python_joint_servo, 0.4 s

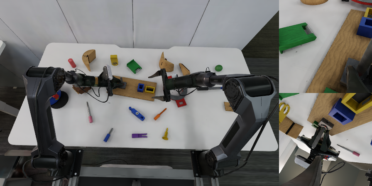R joints 8 115 -55 81 53 6, 340 -79 119, 12 84 -54, -87 -18 -46, 99. L joints -2 137 -67 88 -57 -27, 406 105 45, 23 -84 -49, -97 -26 -1, 23. Camera -12 3 765, 44 -2 -90, 0 -100 2
right.servo_j([0.135, 2.015, -0.957, 1.415, 0.925, 0.113])
right.gripper.move(0.099)
left.servo_j([-0.037, 2.386, -1.168, 1.534, -0.988, -0.468])
left.gripper.move(0.023)

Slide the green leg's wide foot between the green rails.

right.servo_j([0.191, 1.991, -0.949, 1.323, 0.756, 0.109])
left.servo_j([0.026, 2.330, -1.111, 1.585, -1.015, -0.458])
